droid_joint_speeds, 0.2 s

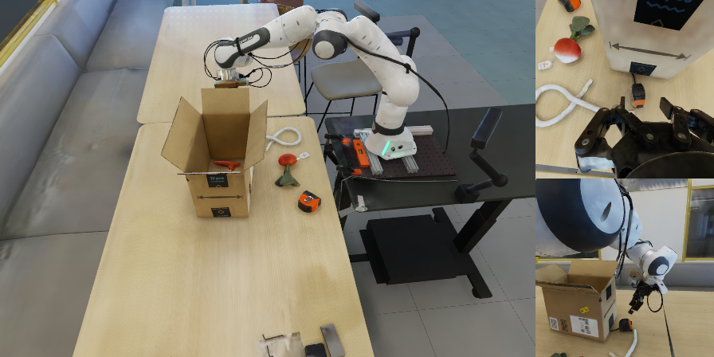R joints -15 48 -9 -76 36 105 47, 668 -137 144, -5 53 -85, 100 10 0, 66. Camera 578 1097 1104, -4 -67 -74, -100 6 0

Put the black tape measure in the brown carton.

[-0.02, 0.10, 0.02, 0.03, 0.03, 0.04, -0.06, 0.25]
